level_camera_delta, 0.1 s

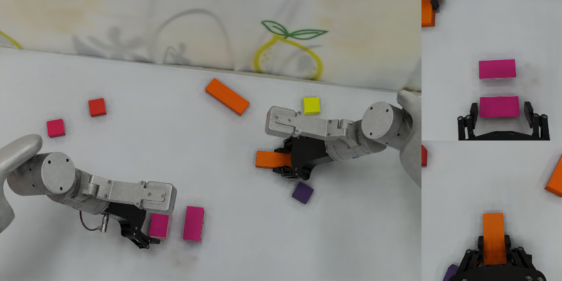R 134 1007 319, -57 82 6, 10 0 99, 29. L -98 980 203, 57 82 -7, -13 0 -99, 70. Camera 1023, 0 94 33, 100 0 0

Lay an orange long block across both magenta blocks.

R500498501500500500491 L456478523500499498501
